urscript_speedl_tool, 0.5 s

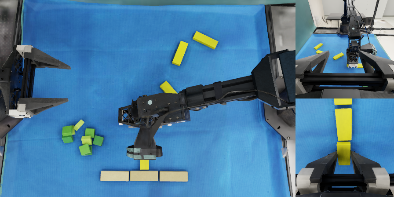R 9 780 118, 0 100 0, -100 0 1, 27. L -173 523 159, 99 10 0, 0 -1 -100, 68. Camera 801, 2 97 23, 100 -2 0

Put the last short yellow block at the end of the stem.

speedl(in_tool([0.001, 0.003, 0.010, 0.01, 0.00, 0.00]), a=5) # right
rq_move(76) # right
speedl(in_tool([0.000, 0.000, 0.000, 0.00, 0.00, 0.00]), a=5) # left
rq_move(0) # left
